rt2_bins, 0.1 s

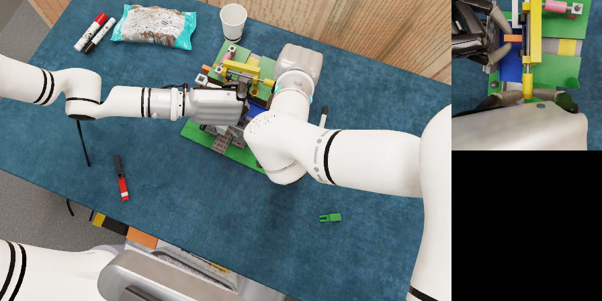R 473 -21 201, -8 25 -96, 100 7 -7, 13, tips -4 79 123, -2 117 130, -9 86 77, -27 86 72, -46 90 69. L 438 61 169, 84 -6 -53, -5 -100 3, 10, tips -2 80 131, 0 115 139, 10 86 85, 28 87 81, 46 93 78. Camera 132 -46 767, 28 11 -95, 39 -92 0

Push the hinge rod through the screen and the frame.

0 128 128 128 128 128 128 255 128 128 128 128 128 128 128 128 128 128 128 128 128 128 128 128 128 128 128 128 128 255 128 128 128 128 128 128 128 128 128 128 128 128 128 128 128
